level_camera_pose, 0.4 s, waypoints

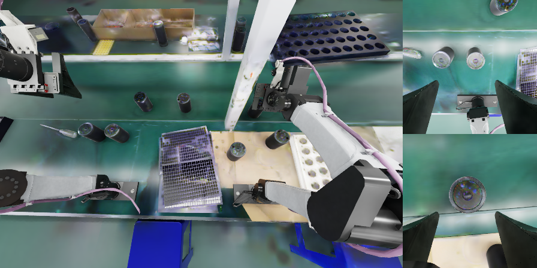R 267 500 341, 6 72 69, 99 1 -10, 87. L -426 321 267, 1 89 45, 100 0 -3, 86. Camera 618, -1 93 37, 100 2 0
R567625335506572569599501490087 L393580317501589545600500497086

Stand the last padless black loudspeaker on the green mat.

R567639343507571570599501489087 L393580317501589545600500497087
